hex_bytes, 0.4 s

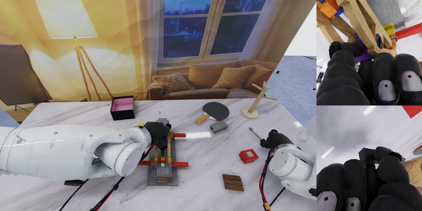R 477 559 330, -15 86 48, -95 1 -32, 13, tips -51 -118 188, -40 -138 195, -50 -116 104, -25 -109 113, -14 -106 107. L 16 482 300, 50 87 1, 3 -2 100, 14, tips -16 125 205, -5 135 201, -23 116 122, -2 109 119, 11 106 112. Camera 619, -1 69 72, 100 2 0

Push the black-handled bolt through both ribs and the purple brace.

730A307A76E27FF621FFF800800800800800800800800800800800800800800800800800800800800800FFF800800800800800800800800800800800800800800800
